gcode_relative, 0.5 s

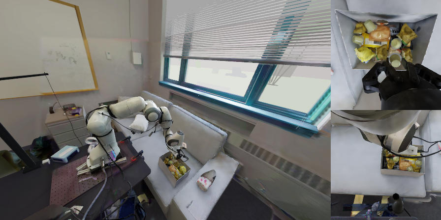R 543 -256 134, -3 2 -100, 9 100 1, 47. Camera -73 -677 1075, 62 64 -45, 74 -67 6

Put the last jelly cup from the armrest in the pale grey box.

G91 G1 X-0.3 Y0.1 Z-7.3 A0.0 B-0.2 C0.2 S12.7
